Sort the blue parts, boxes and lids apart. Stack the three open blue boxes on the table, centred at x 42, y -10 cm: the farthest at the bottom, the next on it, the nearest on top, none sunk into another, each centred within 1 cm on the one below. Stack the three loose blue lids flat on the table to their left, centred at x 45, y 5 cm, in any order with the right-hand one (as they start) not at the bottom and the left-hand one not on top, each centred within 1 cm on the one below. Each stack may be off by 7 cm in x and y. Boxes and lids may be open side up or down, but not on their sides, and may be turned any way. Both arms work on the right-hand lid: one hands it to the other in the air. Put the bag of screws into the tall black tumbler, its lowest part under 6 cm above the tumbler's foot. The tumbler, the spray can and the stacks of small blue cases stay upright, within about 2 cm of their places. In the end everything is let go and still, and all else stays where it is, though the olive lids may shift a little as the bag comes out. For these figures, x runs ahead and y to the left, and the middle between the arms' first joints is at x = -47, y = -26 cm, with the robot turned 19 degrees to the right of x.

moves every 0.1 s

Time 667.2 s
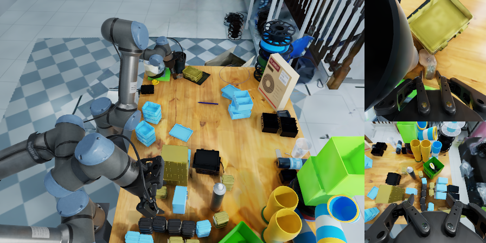C550 R487684327548588498498499400087 L487788598525597506525500403038

L500500500500500500461
L500500500500500500461
L500500500500500500462
L500500500500500500466
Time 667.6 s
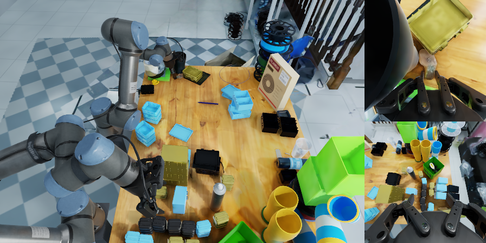C550 R487684327548588498498499400087 L487788598525597506525500403033

L499499499500500501467
L497498498500500503467
L494497493499500504490
L493497489499500504490
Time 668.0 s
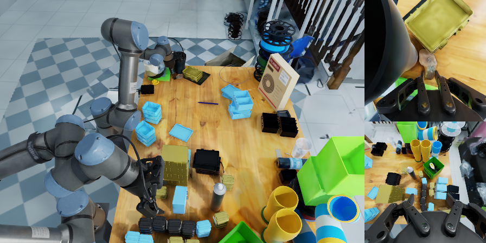C550 R487684327548588498498499400087 L486787596521598505525500403033

L492497487499500503490
L495499486500498502490
L497499485500497501490
L499499484500496500490
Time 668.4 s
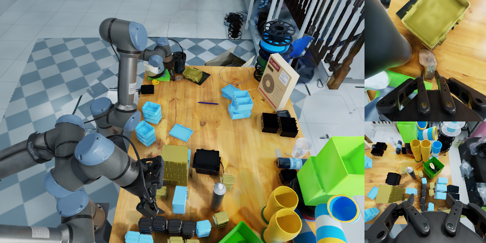C550 R487684327548588498498499400087 L485787591519598505527500404033

L499499489
L501500490501494499490
L503500490501492499490
L504500487501489498490
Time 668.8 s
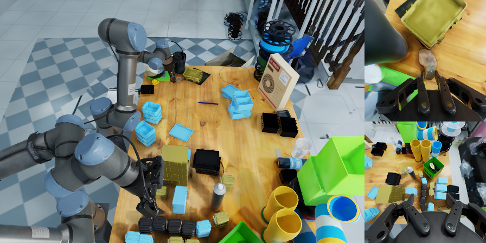C550 R487684327548588498498499400087 L485787586520598507534500406033

L504500489500491499490
L503501493500494499490
L504500495501495499490
L504501495501495499490
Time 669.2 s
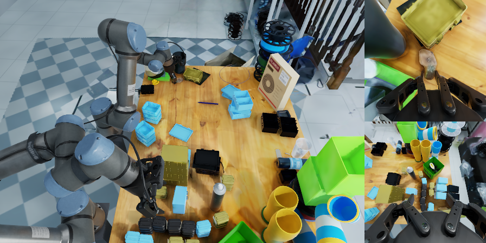C550 R487684327548588498498499400087 L486787583520597509542500409033

L505501493501495499490
L504501494500496499490
L504500494501496499490
L504500495501496499490
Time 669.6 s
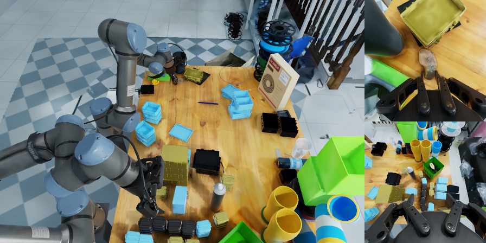C550 R487684327548588498498499400087 L488787581521597511547500412033

L504500495501496499490
L503501497500497500490
L503500497500497500490
L502500497
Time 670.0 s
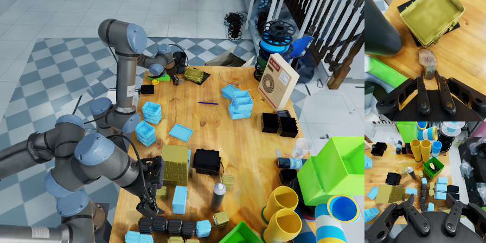C550 R487684327548588498498499400087 L489787580521597512551500414033

L501500498500498499490
L500501499
L500502501501499499490
L500502501501500499517
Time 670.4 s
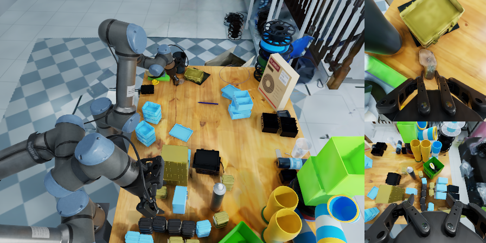C550 R487684327548588498498499400087 L489787579522597513552500414033

L500502501501500500517
L500501500500500500517
L499501500500500500512
hold
